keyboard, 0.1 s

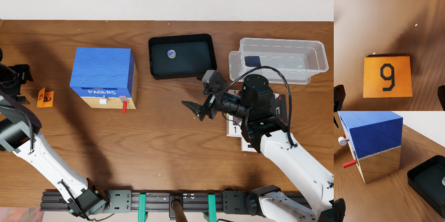R 78 581 261, -82 31 48, 50 0 86, 91. L -509 707 320, 3 100 2, -6 -2 100, 90. Camera 786, 0 95 32, 100 0 0

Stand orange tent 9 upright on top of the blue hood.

L> a1
